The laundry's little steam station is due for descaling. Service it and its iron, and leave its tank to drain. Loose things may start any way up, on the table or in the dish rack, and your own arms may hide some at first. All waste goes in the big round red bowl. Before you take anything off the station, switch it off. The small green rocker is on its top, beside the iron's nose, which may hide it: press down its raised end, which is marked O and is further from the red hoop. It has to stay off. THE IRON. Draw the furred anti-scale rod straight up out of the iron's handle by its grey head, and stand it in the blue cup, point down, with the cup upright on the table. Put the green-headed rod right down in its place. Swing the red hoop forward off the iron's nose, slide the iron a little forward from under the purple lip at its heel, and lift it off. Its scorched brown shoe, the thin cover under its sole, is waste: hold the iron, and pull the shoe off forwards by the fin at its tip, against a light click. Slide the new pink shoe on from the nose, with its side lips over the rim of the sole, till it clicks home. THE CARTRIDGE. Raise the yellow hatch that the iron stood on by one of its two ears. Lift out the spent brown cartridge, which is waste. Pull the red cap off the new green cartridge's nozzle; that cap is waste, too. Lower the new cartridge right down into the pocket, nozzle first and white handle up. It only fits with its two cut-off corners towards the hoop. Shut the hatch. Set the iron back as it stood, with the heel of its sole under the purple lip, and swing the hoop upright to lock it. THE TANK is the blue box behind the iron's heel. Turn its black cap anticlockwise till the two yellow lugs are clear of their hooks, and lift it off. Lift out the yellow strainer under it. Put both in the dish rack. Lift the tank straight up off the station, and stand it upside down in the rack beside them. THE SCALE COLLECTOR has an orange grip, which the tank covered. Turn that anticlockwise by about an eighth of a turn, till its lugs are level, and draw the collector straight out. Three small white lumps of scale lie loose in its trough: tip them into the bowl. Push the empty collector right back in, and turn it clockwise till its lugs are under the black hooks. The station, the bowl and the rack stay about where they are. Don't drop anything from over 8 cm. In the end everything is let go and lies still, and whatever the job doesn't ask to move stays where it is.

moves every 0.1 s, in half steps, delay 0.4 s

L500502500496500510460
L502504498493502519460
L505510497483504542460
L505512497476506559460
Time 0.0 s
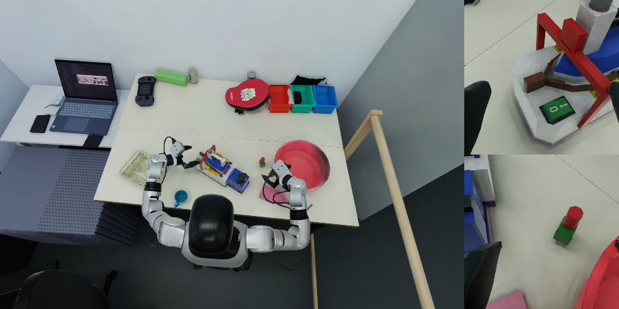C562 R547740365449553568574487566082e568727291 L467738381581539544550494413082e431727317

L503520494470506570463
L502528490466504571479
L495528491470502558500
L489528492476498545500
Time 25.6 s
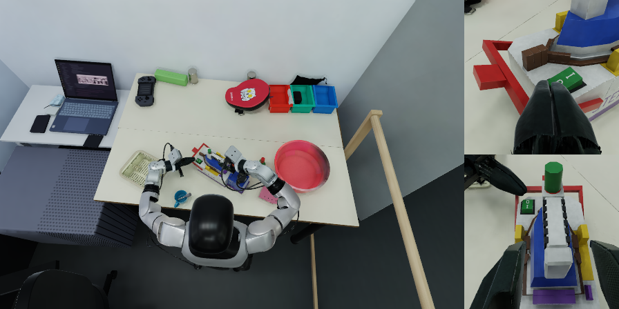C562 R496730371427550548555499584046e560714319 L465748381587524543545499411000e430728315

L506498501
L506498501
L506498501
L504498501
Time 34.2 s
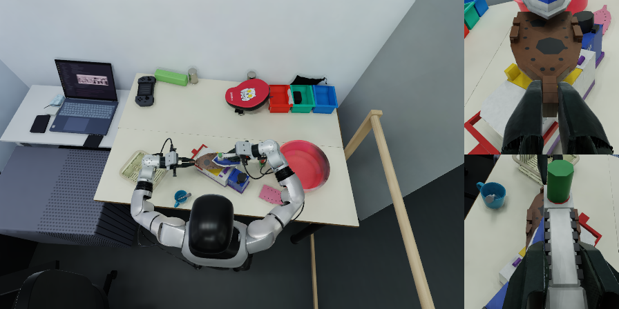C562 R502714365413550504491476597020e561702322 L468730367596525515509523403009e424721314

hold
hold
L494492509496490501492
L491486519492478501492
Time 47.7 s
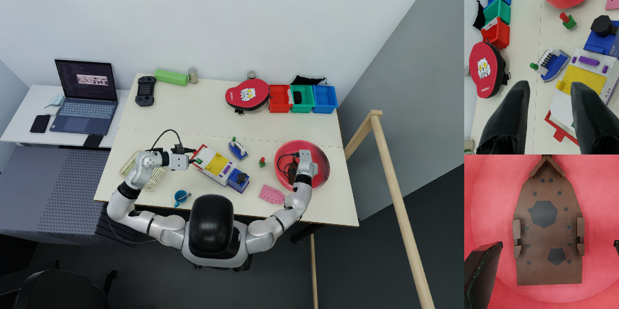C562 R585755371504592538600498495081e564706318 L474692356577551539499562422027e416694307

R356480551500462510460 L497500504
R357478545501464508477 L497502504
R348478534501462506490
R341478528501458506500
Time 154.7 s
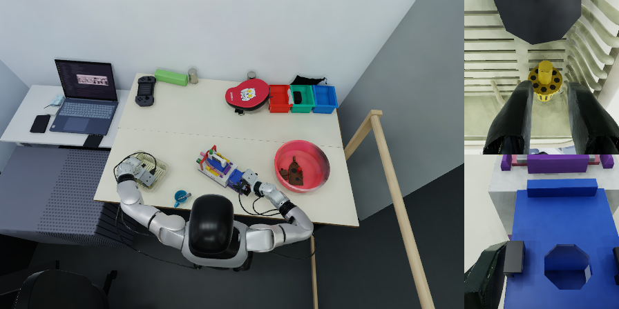C562 R514756359428550549556500583064e570720299 L397761363476596512453499412022e421704317

L503496505
L503496505
L504498503
hold
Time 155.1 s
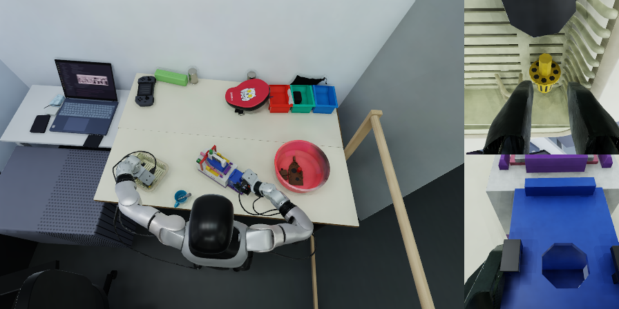C562 R514756359428550549557500582060e570720299 L398758362476596512453499412022e420703316

hold
hold
hold
R500484500 L512494498508498491540
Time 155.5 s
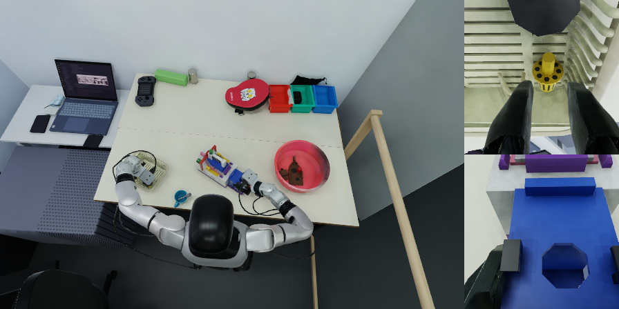C562 R514756359428550549556500583060e570720299 L399758363477596513453500412022e420702316

R500472500 L525490496513496482540
R498444500 L556478495525490462540
R499424504 L584468498533488447527
R494408501 L611460500536484429514
R492402501 L625456503533482420505
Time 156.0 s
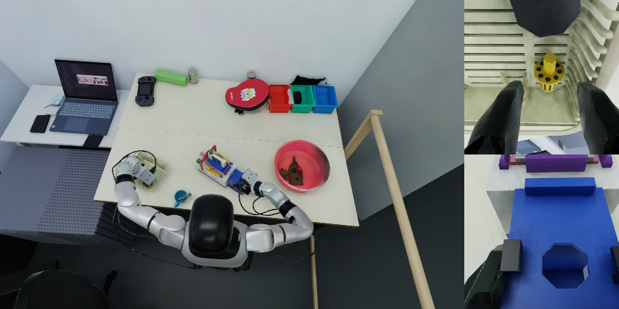C562 R514756359429551549556500583060e571719299 L399757362479597514453503412045e419701314

R498406498502498511490 L624450500525478413500
R505410497501496518490 L620448496517478410500
R512414490499490542490 L617448493507478410500
R514408486501486567490 L613448488499480409500
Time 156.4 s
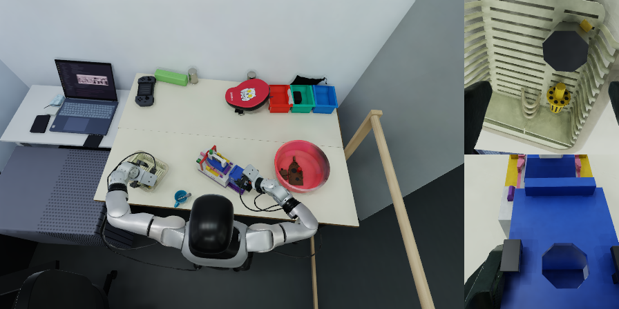C562 R514745359430551549557499582060e573713299 L411752360506595530467530410081e415696304

R506406489502484584490 L611448488489482409500
R493404493507482590490 L608448487483484410500
R473412491507482592490e479578505 L606448485474490413500
R465426490503484592490e466592509 L604450483468496414500
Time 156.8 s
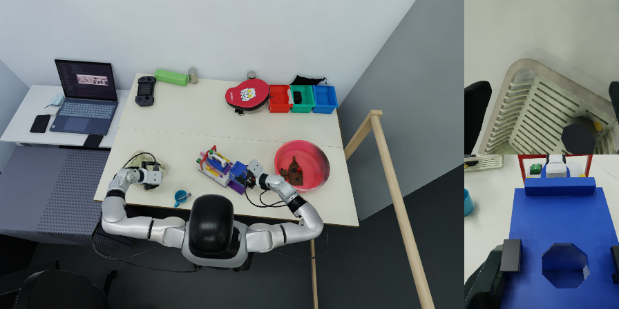C562 R515732356421542545553509584060e574708297 L431744358547578540501546411081e415692298

R449440490502484584490 L604450483461502417500
R439452490501484579490 L603452481457508418500
R443472491500488559490 L603450481452516421500
R455482492501492543490 L602446483452522423500
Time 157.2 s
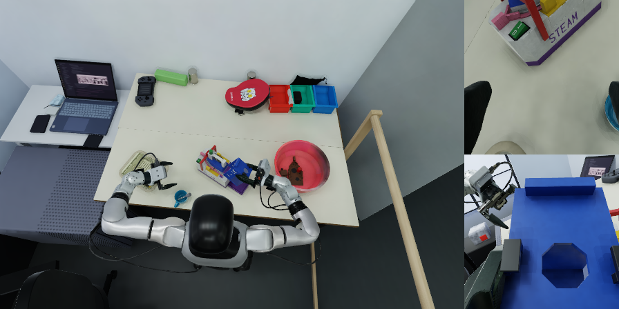C562 R512719354406495535532534589060e572717295 L449735356578550539528527408081e415693298

R476490496503496521490 L598446482455528432500
R488494496503496509490 L592450481457532440500
R499496496 L569462485469528456500
R499494496 L551472488477522470500
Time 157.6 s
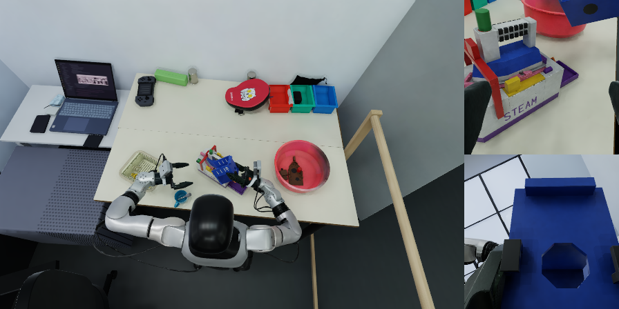C562 R501712353416453528506543590060e562732298 L470725353597510523524483405081e415700303

R499494496 L523484494488512484500
R499494496 L511490498495504493500e504516503
R501494496 L502494500
R500496498 L504494501
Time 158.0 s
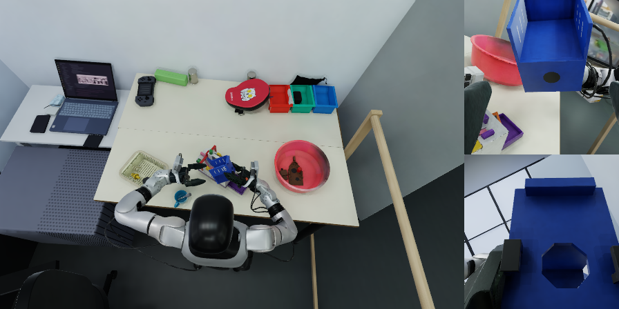C562 R499712353417451527504543590060e560734299 L483719350599485507500459409081e417707309

R500496498 L504496499
L505498497
hold
hold
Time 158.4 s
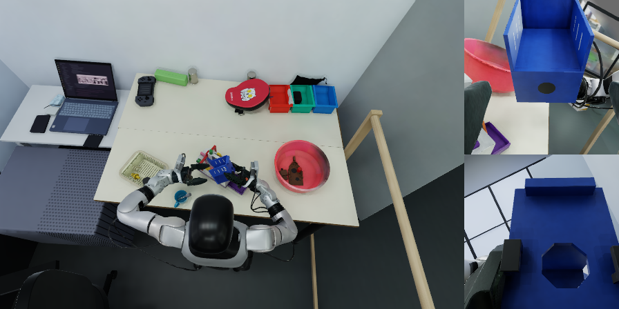C562 R499712352417451526503543590060e560734299 L484718350598482507498456410081e418709310

hold
hold
hold
L514498500
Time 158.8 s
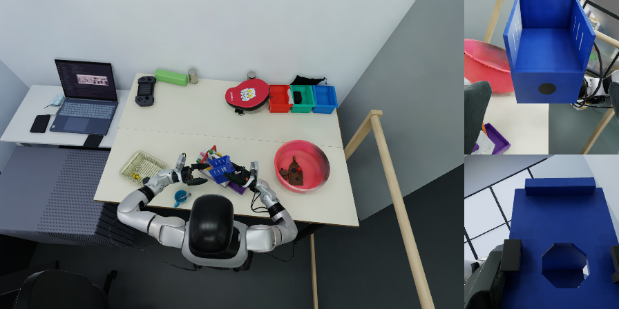C562 R499711352417450526503542591060e560734299 L484718350598482506498457410081e418709310

L526496500
L542492501500502500500
L548492502
L546492502
L542496501500502502500
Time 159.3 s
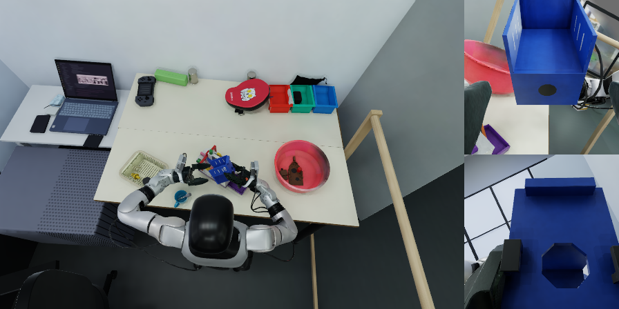C562 R499711352417450526503542591060e560734299 L486717350598481506498457410081e418710311

L526498500502502502465
L512500498500502502465
L502502498500500502478
L502502498500502500487e500508498
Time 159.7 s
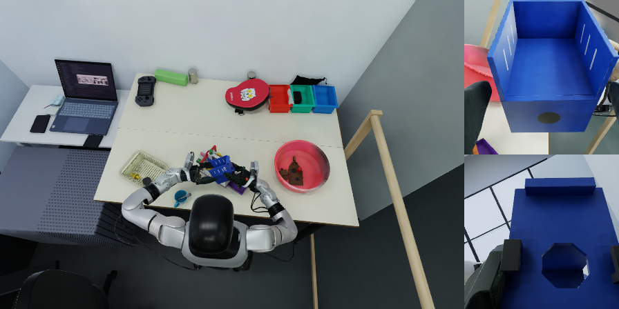C562 R499711352417450526503542591060e560734299 L493716351598481505497457410081e420712313

L502502498500502502487
L500500500500500502487
hold
hold
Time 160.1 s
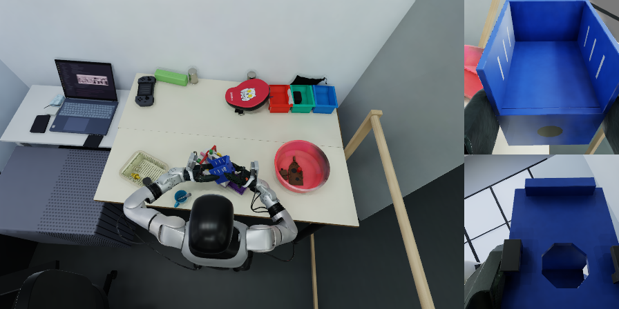C562 R499711352417450526503542591060e560734299 L496715351598481505496458409060e421713315

hold
hold
R498502500500500500520
R500502500500500500520
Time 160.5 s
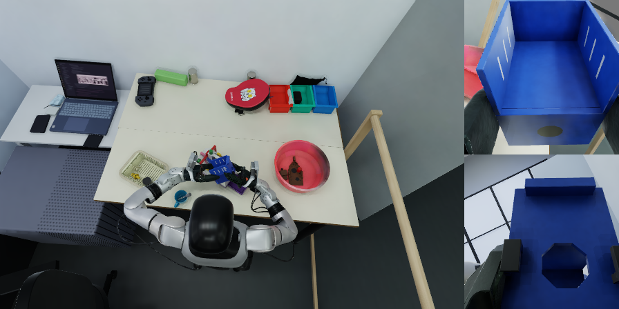C562 R499711352417450526503542591060e560734299 L496715351598482505496458409060e421713314

R500502500500500500515
L500494500
R517514495 L500494502
R532522491 L500496500
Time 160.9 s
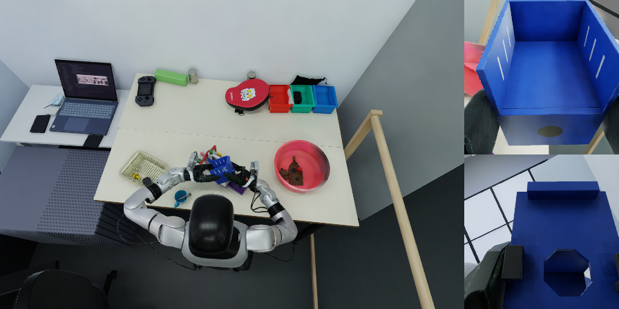C562 R499711352418449526502542591070e560734299 L496716351598483505497457410060e421713314

R555536485
R568540483
R563538486501504496500 L489484490509500508490
R548532492502504490500 L479472480518500515490
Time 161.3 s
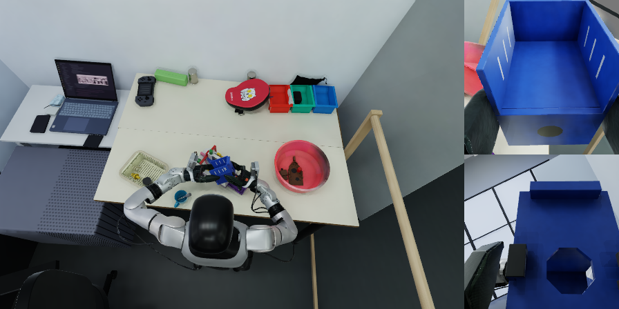C562 R500712351418449525502542591079e560734298 L496716350598483505497457410060e421713314

R526536500505510468500 L467472478535502534490
R513544506507516448500 L464480482549504549490
R504556511510522429466 L453502492558508564490
R500558512513522419466 L445522503560510569490
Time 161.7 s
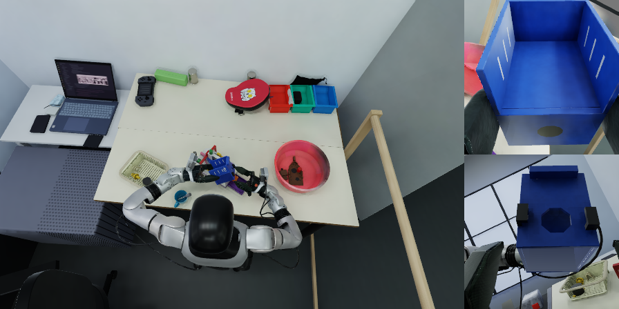C562 R511719348416451526504542591079e564731293 L494714349599486505499461408060e419709313

R500562512514524413478 L428540518557514574490e497476491
R500564514514524413495 L413550534556514576490
R502566512514524413500e519460495 L394552551553514582490
R502568512512524413500 L383554558549514583490
